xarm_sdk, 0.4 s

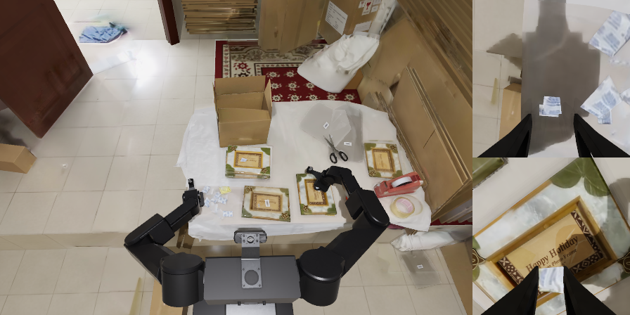R 506 -389 71, 13 18 -98, 82 -58 1, 25. L 439 245 36, 22 5 -97, 17 -99 -1, 42. Camera -151 50 1344, 55 -1 -83, -2 -100 0
right.set_servo_cartesian([505.8, -389.2, 71.1, 179.7, -12.7, 54.9])
right.set_gripper_position(211)
left.set_servo_cartesian([438.6, 245.2, 36.3, -179.4, -13.2, 9.5])
left.set_gripper_position(360)

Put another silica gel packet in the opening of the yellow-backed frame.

right.set_servo_cartesian([501.5, -391.3, 65.5, 180.2, -11.9, 54.7])
right.set_gripper_position(190)
left.set_servo_cartesian([439.4, 246.2, 36.3, -179.3, -13.4, 9.6])
left.set_gripper_position(362)
